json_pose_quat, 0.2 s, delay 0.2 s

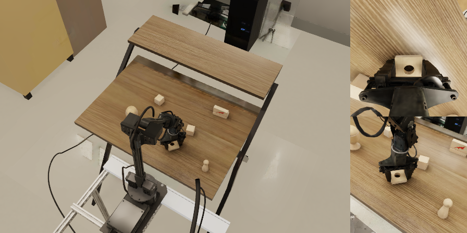R 226 16 18, 2 6 -100, -75 66 3, 42. Camera -331 -321 1102, 50 29 -81, 50 -86 0
{"arm": {"position": [0.226, 0.016, 0.018], "rotation": [0.020, -0.412, 0.911, 0.024], "gripper": 0.042}}

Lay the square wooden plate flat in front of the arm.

{"arm": {"position": [0.227, 0.016, 0.016], "rotation": [0.023, -0.412, 0.911, 0.021], "gripper": 0.031}}
